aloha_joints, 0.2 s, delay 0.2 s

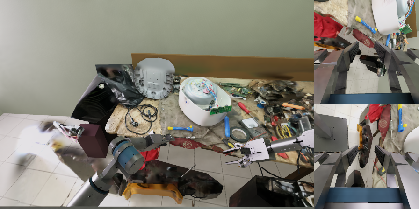R joints 115 -43 -103 -90 71 85 -79, 420 -359 92, 27 41 -87, 96 -5 27, 47. L joints -89 -112 141 -103 16 72 -63, 479 -63 149, 50 -51 -70, 12 -76 64, 44. Torso joints 232. Base. Camera 51 0 808, 73 0 -68, 0 -100 0
[-1.547, -1.953, 2.465, -1.791, 0.282, 1.264, -1.097, 0.47, 2.009, -0.752, -1.791, -1.572, 1.242, 1.488, -1.387, 0.51, 0.232, 0.000, 0.000, 0.000]

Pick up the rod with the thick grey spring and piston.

[-1.547, -1.953, 2.465, -1.791, 0.282, 1.264, -1.097, 0.47, 2.008, -0.752, -1.790, -1.572, 1.242, 1.488, -1.387, 0.50, 0.232, 0.019, 0.008, 0.004]
